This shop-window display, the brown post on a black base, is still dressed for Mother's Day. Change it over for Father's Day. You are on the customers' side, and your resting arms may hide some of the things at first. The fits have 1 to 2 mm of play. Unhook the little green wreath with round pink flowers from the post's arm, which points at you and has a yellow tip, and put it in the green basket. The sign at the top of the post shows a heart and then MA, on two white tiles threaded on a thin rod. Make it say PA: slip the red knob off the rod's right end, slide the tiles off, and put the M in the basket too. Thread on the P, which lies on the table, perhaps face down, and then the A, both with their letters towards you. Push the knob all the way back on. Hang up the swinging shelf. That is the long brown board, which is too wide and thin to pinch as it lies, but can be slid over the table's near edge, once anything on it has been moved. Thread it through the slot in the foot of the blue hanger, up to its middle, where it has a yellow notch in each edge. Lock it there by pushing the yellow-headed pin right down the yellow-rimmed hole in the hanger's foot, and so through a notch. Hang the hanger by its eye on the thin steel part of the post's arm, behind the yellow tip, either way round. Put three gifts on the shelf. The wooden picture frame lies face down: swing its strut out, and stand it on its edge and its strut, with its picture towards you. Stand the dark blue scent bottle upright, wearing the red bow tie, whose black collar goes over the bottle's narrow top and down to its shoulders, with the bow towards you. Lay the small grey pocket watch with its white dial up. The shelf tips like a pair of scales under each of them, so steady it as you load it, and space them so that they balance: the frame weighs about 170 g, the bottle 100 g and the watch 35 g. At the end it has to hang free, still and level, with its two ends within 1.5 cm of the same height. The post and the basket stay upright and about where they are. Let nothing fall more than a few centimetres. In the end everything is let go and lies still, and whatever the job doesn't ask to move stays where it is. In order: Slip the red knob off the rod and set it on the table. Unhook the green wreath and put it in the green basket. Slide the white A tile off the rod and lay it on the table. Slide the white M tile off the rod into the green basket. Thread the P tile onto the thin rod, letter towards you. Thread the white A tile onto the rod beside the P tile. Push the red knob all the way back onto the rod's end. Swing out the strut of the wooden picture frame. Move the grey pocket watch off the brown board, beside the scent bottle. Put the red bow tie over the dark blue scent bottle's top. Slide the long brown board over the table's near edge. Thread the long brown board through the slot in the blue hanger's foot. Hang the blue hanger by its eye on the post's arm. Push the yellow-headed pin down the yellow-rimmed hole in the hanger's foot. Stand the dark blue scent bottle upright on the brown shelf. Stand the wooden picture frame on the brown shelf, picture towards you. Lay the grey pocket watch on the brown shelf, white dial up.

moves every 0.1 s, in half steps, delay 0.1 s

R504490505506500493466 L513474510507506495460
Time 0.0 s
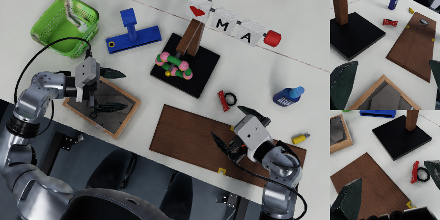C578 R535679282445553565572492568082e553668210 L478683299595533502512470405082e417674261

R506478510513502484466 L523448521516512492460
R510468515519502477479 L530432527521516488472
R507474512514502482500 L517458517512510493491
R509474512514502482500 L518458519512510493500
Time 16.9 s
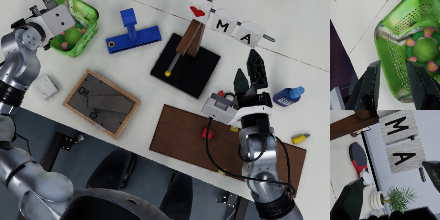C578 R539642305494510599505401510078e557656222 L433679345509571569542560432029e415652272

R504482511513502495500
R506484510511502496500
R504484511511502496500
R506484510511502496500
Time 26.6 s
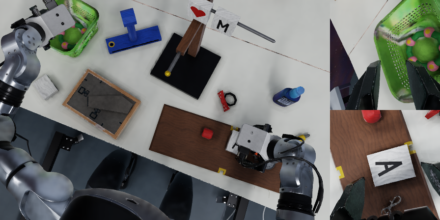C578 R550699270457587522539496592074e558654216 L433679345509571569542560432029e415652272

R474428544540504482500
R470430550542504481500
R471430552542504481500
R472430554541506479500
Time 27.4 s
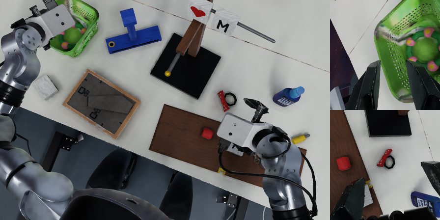C578 R540674287477574564535445576074e559646214 L433679345509571569542560432029e415652272

R481430555542508477500
R484432553542508475500
R486436553542508475500
R486436551542510475500
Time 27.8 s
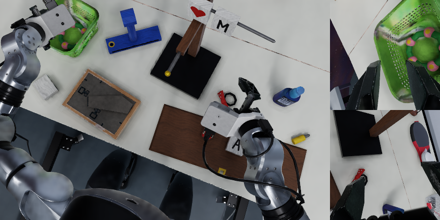C578 R535661296487557581528424558074e558647220 L433679345509571569542560432029e415652272

R487438548542510477500
R487438548542510477500
R490442545544508476500
R489442543544508474500
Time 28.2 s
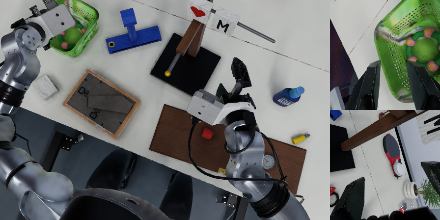C578 R531651304496537593519409537074e557647228 L433679345509571569542560432029e415652272

R490444540544508474500
R488442539546508475500
R493446537546510475500
R493446533546510475500
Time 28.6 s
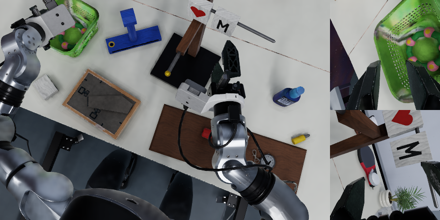C578 R528642311501514599508401514074e554648234 L433679345509571569542560432029e415652272

R497460520532508483500
R502476510518506491500
R503486503509504494500
R501486502507502497500
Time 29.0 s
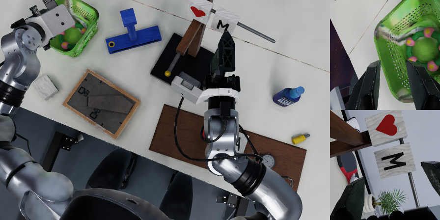C578 R527639313505503600502400503074e553649237 L433679345509571569542560432029e415652272

R501488502507502497500
R501486502507502497500
R503490501
R501494502
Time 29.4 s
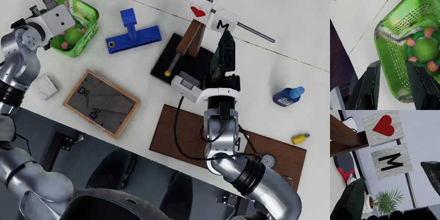C578 R527638313506500600500400500074e553649238 L433679345509571569542560432029e415652272

hold
hold
hold
hold
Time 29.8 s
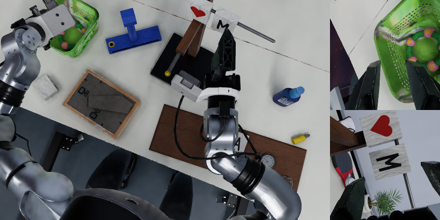C578 R527638314506499600500400499074e552649238 L433679345509571569542560432029e415652272

R501500514
R502500527
R502502533
R505504530
R505506524
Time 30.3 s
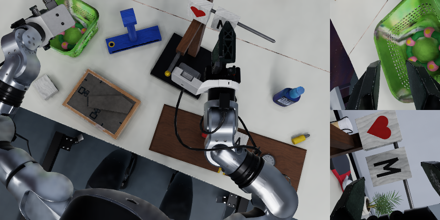C578 R528637318506498600499400498074e551649240 L433679345509571569542560432029e415652272

R504504520
R501504519
R500504517
R500504515499500503492
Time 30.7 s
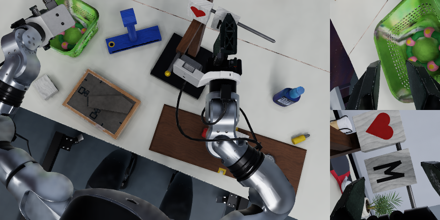C578 R529637322506498600499400498074e550649242 L433679345509571569542560432029e415652272

R499504513499500503492
R499502509498500501484
R500502504498498501484
R498502501498498501484
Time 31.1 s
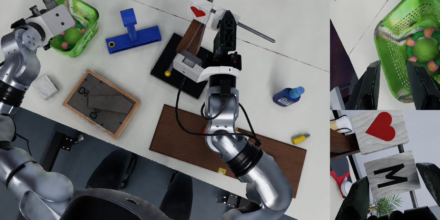C578 R529637323507498600499400498056e549649243 L433679345509571569542560432029e415652272

R498502501497498503484
R500502500497500503492
R500502500497500503492
R500502500498500501492
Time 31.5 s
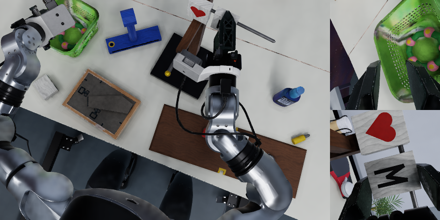C578 R529638323507499600500400499056e549649243 L433679345509571569542560432029e415652272

hold
hold
hold
R516500492 L515498483489504489539
R532500483 L528494467479508480539
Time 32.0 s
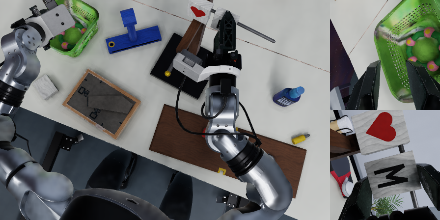C578 R529637323506499600500400499056e550649242 L433679345510572568542559431042e415651272

R544500476 L541490456472512472525
R544500474 L544488455469514469506
R544500474 L544490455468514467500
R542502475 L542492453466512468500
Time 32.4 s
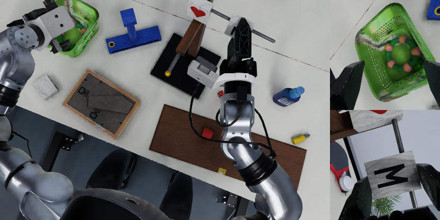C578 R537637319507499600499400499056e554648236 L440677337528580553544538419067e415649271

R542500475 L540492454467510470500
R542500475 L542492453467510470500
R544500476 L541494452467512470500
R542500477 L541494452466512468500
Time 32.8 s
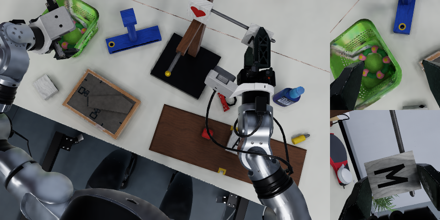C578 R545638314507499600499400500056e557648228 L447676329544583535543514411067e415648272

R542500477 L543490451466512468500
R544500476 L544488453465512466500
R544500476 L546490452465512466500
R546500475 L545490450465512466500
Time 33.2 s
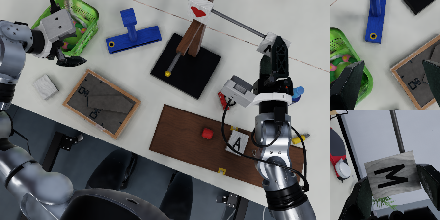C578 R553638310506499600499400499056e558646221 L453674321560578516538489408067e416648273

R546500475 L547488449466512468500
R548500475 L547488449466514468500
R546496475 L545490450465514466500
R546496475 L545488450465514466500e500498500
